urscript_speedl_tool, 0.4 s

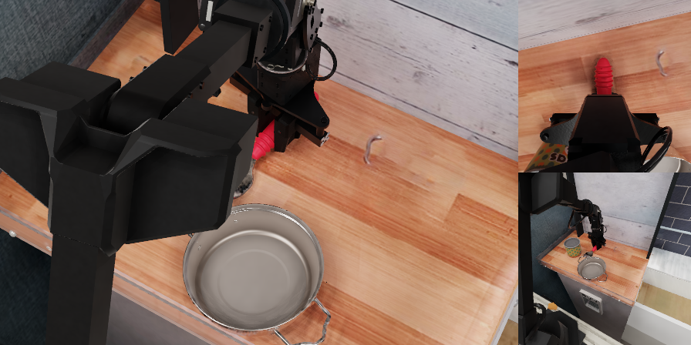R 15 608 428, -1 100 0, 75 1 -66, 18. Camera 624, 0 85 53, 100 0 0

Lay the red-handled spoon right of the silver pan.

speedl(in_tool([-0.009, 0.003, -0.136, 0.00, 0.00, 0.00]), a=5)
rq_move(255)
